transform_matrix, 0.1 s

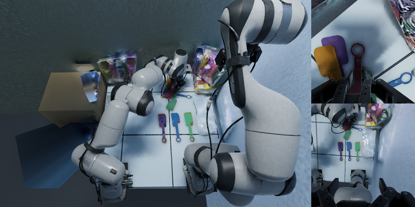R 271 -321 614, 0 0 -100, 0 -100 0, 90. L 605 -199 22, -2 -1 -100, -65 -76 2, 29. Camera -171 4 1183, 48 -2 -88, -7 -100 -1
right matrix: 1.000 0.003 -0.003 0.271 0.003 -1.000 0.004 -0.321 -0.003 -0.004 -1.000 0.614; gripper: 0.090
left matrix: 0.756 -0.654 -0.019 0.605 -0.654 -0.756 -0.011 -0.199 -0.007 0.021 -1.000 0.022; gripper: 0.029

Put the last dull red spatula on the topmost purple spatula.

right matrix: 1.000 0.002 -0.003 0.271 0.002 -1.000 0.003 -0.320 -0.003 -0.003 -1.000 0.614
left matrix: 0.751 -0.660 -0.005 0.607 -0.660 -0.751 0.007 -0.198 -0.008 -0.001 -1.000 0.022
